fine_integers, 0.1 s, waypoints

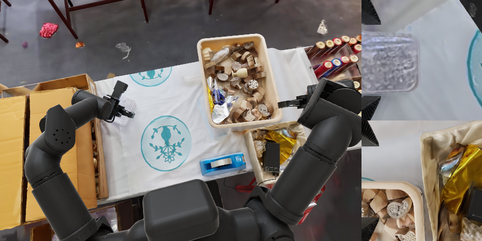R 405 -556 129, 23 15 -96, 4 98 17, 108. L 544 218 20, 26 -7 -96, -54 -84 -8, 108. Camera 142 -19 1119, 26 -4 -96, -16 -99 0
40495,-55621,12883,912,29003,2378,10790,54424,21801,1998,-29782,8873,-4252,10800

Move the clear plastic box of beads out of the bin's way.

40445,-55678,12931,903,28998,2378,10758,54290,21564,1601,-29838,8936,-4226,6864
